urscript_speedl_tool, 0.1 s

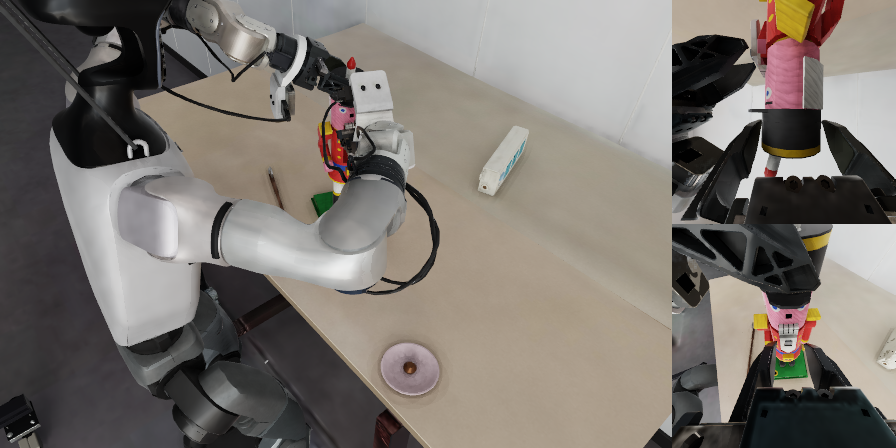R 32 434 654, -21 51 84, 97 1 24, 32. L 24 369 706, 84 50 22, -26 1 97, 68. Camera 624, 0 69 73, 100 0 0

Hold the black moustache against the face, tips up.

speedl(in_tool([-0.001, 0.001, -0.024, 0.00, 0.00, 0.00]), a=5) # right
rq_move(149) # right
speedl(in_tool([0.000, -0.007, -0.035, 0.00, 0.00, 0.00]), a=5) # left
rq_move(38) # left
